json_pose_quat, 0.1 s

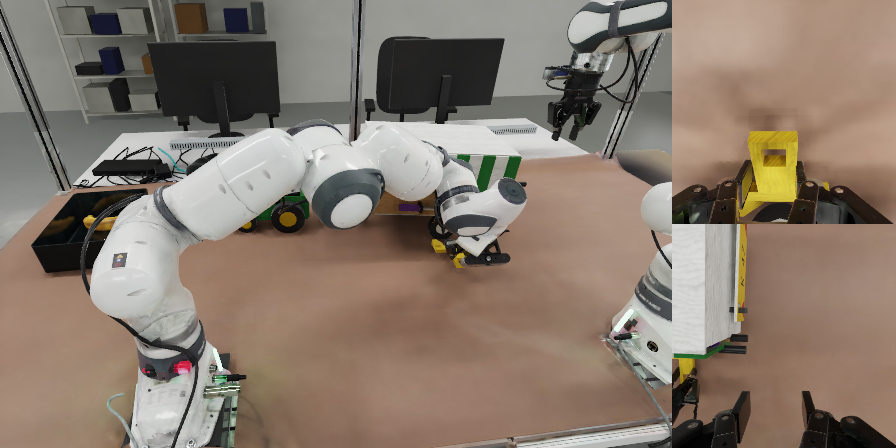R 399 -472 364, 0 0 -100, 3 -100 0, 46. L 327 -197 38, 49 -2 -87, 1 100 -1, 38. Camera -546 287 723, 84 -11 -53, -13 -99 1
{"right": {"position": [0.399, -0.472, 0.364], "rotation": [0.001, -1.000, -0.013, 0.002], "gripper": 0.046}, "left": {"position": [0.327, -0.197, 0.038], "rotation": [0.256, 0.003, 0.967, -0.007], "gripper": 0.038}}

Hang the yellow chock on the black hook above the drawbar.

{"right": {"rotation": [0.002, -1.000, -0.014, 0.002]}, "left": {"position": [0.325, -0.189, 0.046], "rotation": [0.236, -0.012, 0.972, -0.003], "gripper": 0.000}}
